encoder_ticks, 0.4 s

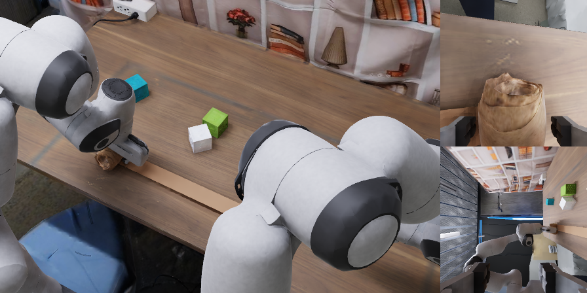R joints 20 21 -55 -133 74 56 -18, 418 -270 301, 5 100 9, 0 9 -100, 50. L joints -25 23 30 -149 16 170 -146, 426 319 43, 1 25 -97, 4 97 25, 76. Camera -160 -302 1110, 54 27 -79, 46 -89 0
2281,2290,1417,537,2895,2680,1842,50,1762,2307,2393,352,2235,3980,386,76

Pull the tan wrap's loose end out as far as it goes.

2281,2290,1417,537,2895,2680,1842,50,1725,2200,2433,332,2247,3899,396,76
